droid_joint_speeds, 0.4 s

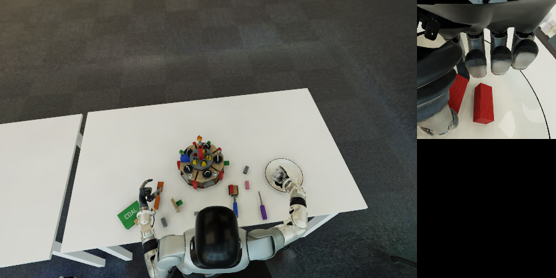R joints -29 -60 35 43 -84 -28 -19, 343 -335 23, 23 -44 -87, -80 -60 10, 38, tips -14 -72 137, -15 -123 135, 2 -82 86, 16 -84 82, 28 -86 76. L joints 17 19 20 -4 -14 2 -10, 297 258 116, 71 -69 15, 70 71 -5, 48, tips 13 67 138, 11 129 135, 17 82 84, 30 83 78, 44 87 71. Camera -136 10 1121, 56 0 -83, -2 -100 -2

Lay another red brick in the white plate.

[0.00, 0.01, 0.01, 0.02, 0.00, 0.01, -0.02, 0.37, 0.000, 0.000, 0.000, 0.000, 0.000, 0.000, 0.000, 0.000, 0.000, 0.000, 0.000, 0.000, 0.000, 0.000, 0.000, 0.00, 0.00, 0.00, 0.00, 0.00, 0.00, 0.00, 0.38, 0.000, 0.000, 0.000, 0.000, 0.000, 0.000, 0.000, 0.000, 0.000, 0.000, 0.000, 0.000, 0.000, 0.000, 0.000]
